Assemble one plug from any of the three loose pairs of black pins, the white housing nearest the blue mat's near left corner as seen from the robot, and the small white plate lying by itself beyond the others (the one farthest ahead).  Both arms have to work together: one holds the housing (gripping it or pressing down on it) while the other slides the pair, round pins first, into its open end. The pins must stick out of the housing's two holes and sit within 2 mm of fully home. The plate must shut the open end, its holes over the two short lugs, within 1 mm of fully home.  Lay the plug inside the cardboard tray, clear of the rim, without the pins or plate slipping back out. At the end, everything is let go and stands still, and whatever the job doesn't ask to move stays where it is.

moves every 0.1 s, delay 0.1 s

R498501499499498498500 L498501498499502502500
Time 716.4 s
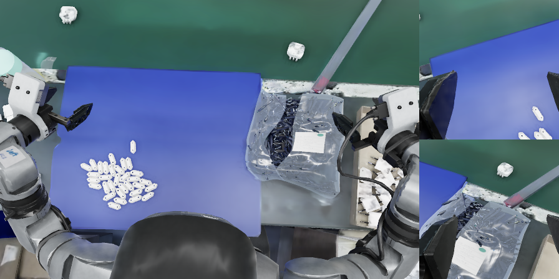C578 R568634294471559576594501535080e573627226 L431639301535560572591496459080e425633236

R496502498497496496500 L495503495498505505500
R491505496494491491500 L490506489496511511500
R487507495492488487500 L485508485495516515500
R481510493489483482500 L480510480494522521500
R477512492487479479500 L476510478493526524500e483473476
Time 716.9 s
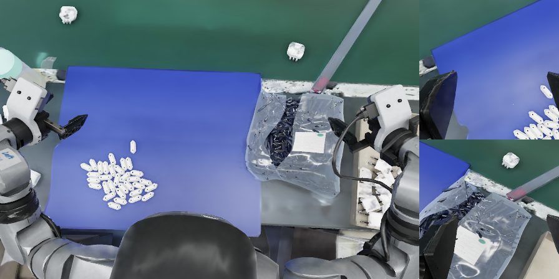C578 R566636292471568568589493544080e575623226 L427643296535569563585505447080e422630231

R475514491485477477500 L474510476493528526493e484469477
R474516490484477477500 L474509477493529525493
R475518489483477476500 L475508479494529524493
R477520487482478476500 L473508477494529526500
R479521485481479476500 L470510476493528527500e495478488
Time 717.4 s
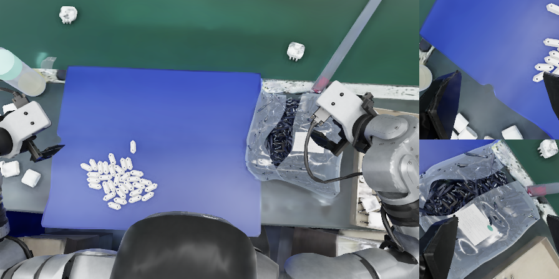C578 R555640290479588542563479575080e577610234 L416649285528588538550520416072e416620223

R482522485482480475500 L470510476493528528500e496476488
R484522486482480474500 L471508478493529527495
R484522486482480473500 L472508480494529526495
R485520487482479473500 L470508479494529527494
R486518487483480473500 L469509478493528528500e500488489
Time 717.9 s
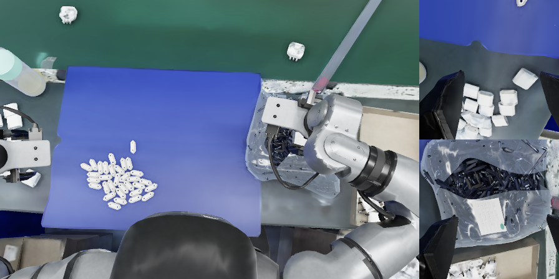C578 R544646285503599516524484596080e569600249 L404656273502598518501518402066e415613218

R488520489485481474500e460484534 L470509478493528527500e500489488
R489521492487482475500e456488530 L471509479493527526500
R496528493490490484500 L480516488496521519500
R502532497495496491500 L485527492497513513500
R504525502 L492526496499505506500
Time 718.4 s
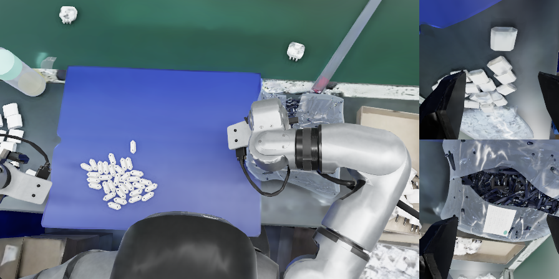C578 R538656280532595500494502600080e554596262 L393663264473595513461501408063e415610213

R501515505 L495521496
R500505507503500500500 L495510497
R499501506 L496504498
R498498506 L496500499
R498498506 L497498500
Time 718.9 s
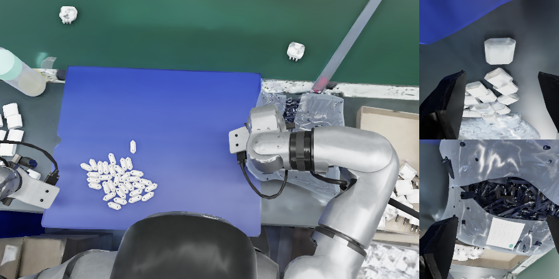C578 R539662279534594498494504600080e554601263 L393670263471595513457499410063e416612214

R498498506 L497499500
R498498506 L497498500
R498498505 L497499500
R498498503 L498498500
R499498502
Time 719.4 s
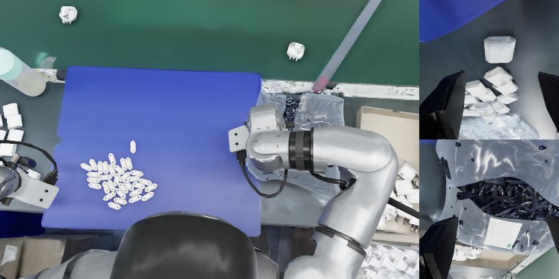C578 R539662280534594499494503600080e553601263 L392669263470595513458499409063e416612214

R499499502
hold
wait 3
R500502500 L498506501499500500492
R501504500 L496511502500499500492
R502509500500500500484 L492521502499498500486
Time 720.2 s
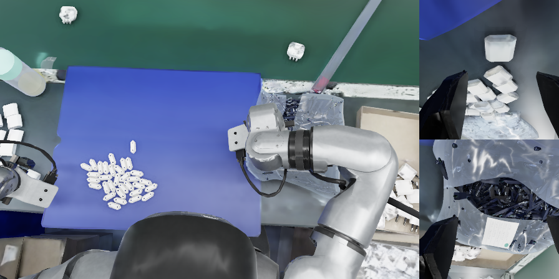C578 R538662281534594501494502600080e553601263 L392670264470594514458500409058e416613214

R503514499500501500484 L490528502499497501489
R504519500500501500473 L491529499498498501493
R505522501500500500481 L494527496497498501500
R505523501500500500479 L497520494
R505523501500500499488 L499514496
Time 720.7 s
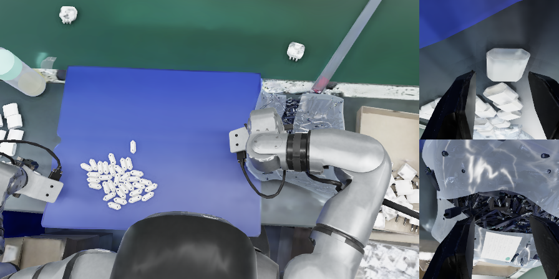C578 R539669281533594501494501600046e554606263 L389680265470594513461500408045e416617218

R504520500500500499493 L498507496
R504518500 L499504498
R504513499 L500502499
R503510498 L500502499
R502505498499500500464 L500502499499501500460
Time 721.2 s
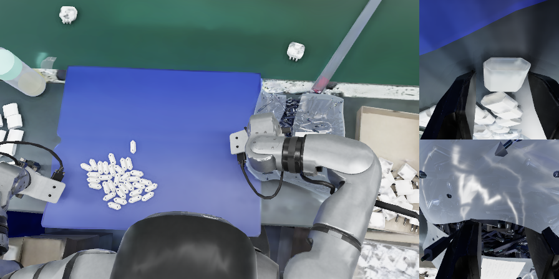C578 R540676282533594501494501600037e553611262 L389682265469594512462499408045e416618219

R502504498499500500464 L500502498499501500460
R502505496498500500476 L501502498499501500468
R502504496498500500478 L501502498499501500469
R502504496498500500478 L501502498499500500469
R501503495498500499478 L501502497
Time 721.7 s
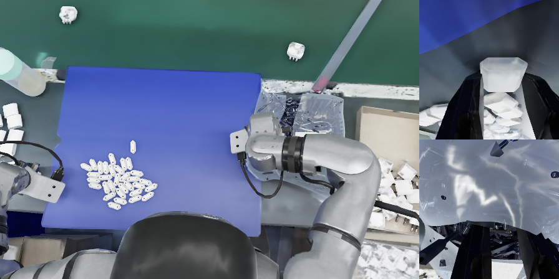C578 R540676282533594502494500600023e553612262 L389682265469594512461499408032e416618219

R502503496 L501502497
R502502496 L501502498
R501502496 L501502498
R501502496 L501502498
R501502497 L501502498
R501501497 L501502498
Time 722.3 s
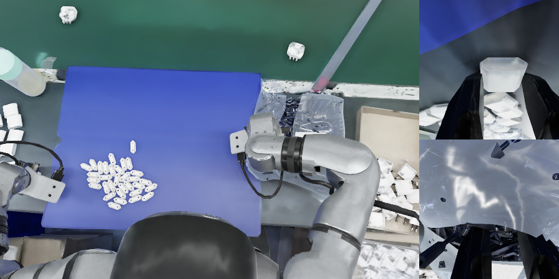C578 R540677282534594502494500600023e553612262 L389682265469594512461499408032e416618219

R501501497 L501502498
R501501497 L501502498
R501501498 L501502498
R502501498 L500502498
R501501498 L501502498
R501501497 L501502498
R501501497 L501502498
R501501498 L501502498
R501501498 L501502498
R501496498 L501497498
R500492497 L502492498
R500478498 L505478500500500498490
R497467500500500501490 L507465504
R483458503501500512490 L526461516501498486490
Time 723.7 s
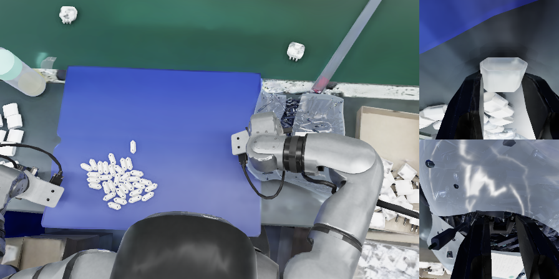C578 R541673281535594499495503600023e554609262 L389679262469595508462496408032e416616218

R470457501501500521490 L545465523500495475490
R455461502500500532490 L560474524498493465490
R446466504501499538490 L564481519496491462490
R443468505501499542490 L566485516494491461490
R442466506502499543490 L566486514493491460490
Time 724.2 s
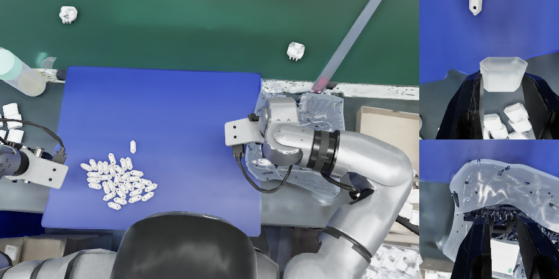C578 R528660280500600495497505600023e560604258 L410668269508600504470506405032e415613223

R442464508503500543490 L566485514492491460490
R443463509503501542490 L566486513492491460490e504510517
R444461509503502542490 L565484514492492461490e504510515
R446460508503502542490 L563483514492491461490
R448460507503502542490 L564482517493491460490
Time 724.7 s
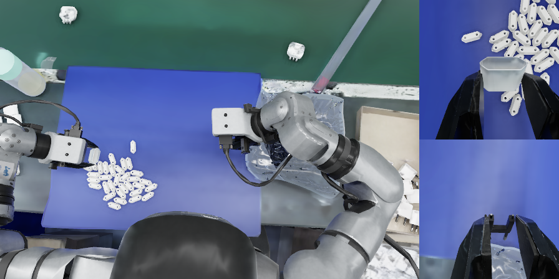C578 R505649280443582493496505600022e562615254 L438663275561579497487507401032e417619230

R450460507503502542490 L563481517493491461490
R451465507503502538490 L563481516494493466490
R452469507503502534490 L562482515495494470490
R459482505503502522490 L554486511498496481490e507510507
R466494504503501512490 L547489508500498491490e504504507
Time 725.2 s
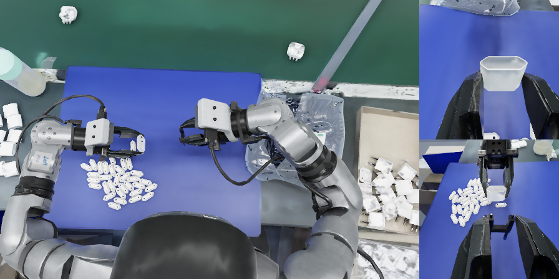C578 R483639281409540495497504600022e556630251 L465659281592539500501498400032e422629234

R478501503503501503490 L533492504
R485502503 L525493503
R493497503503501500490 L512494503
R496495502503500501490 L507493503
R498494502503500501490 L503493503
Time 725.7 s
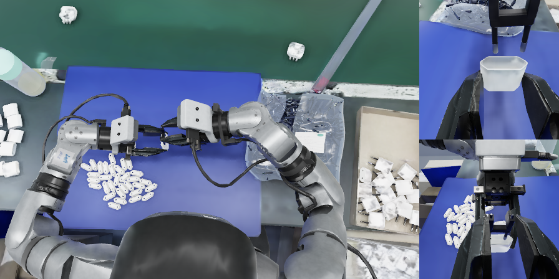C578 R475640281406535496498504600022e550633252 L476658281594535501502496400032e423631235

R498494501 L503493503
R498493501 L502493503
R498493501 L502493503
R498493501 L502494502
R499495501 L501496502
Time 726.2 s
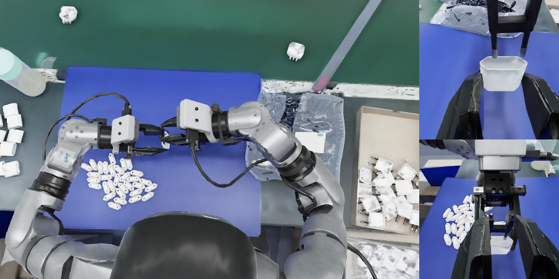C578 R475640281406535497497503600022e550633252 L477657282594535501502498400032e423631235

R499497501 L500497502
L499498501
hold
hold
hold
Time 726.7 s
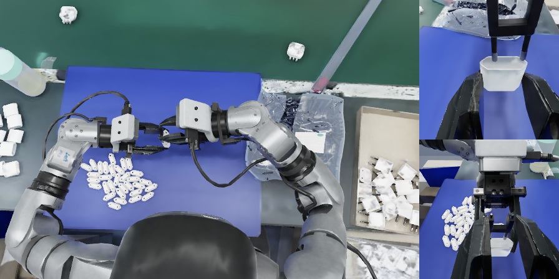C578 R475639282406534497497502600022e550633252 L477656282594534501502499400032e423631236

hold
R501501500502500501490
R502502500503500502490
R502509500504500503490
R503516500504500502490
R502517499
R501515499
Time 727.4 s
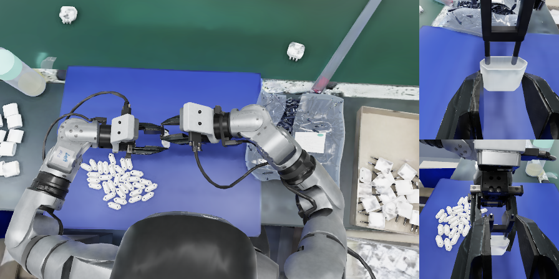C578 R475641282405531500498496600022e550635250 L477656282594534501502499400032e423631236

R500510498
R500507498
R500505498
R500504498
R500504498
R500504498
R501504498
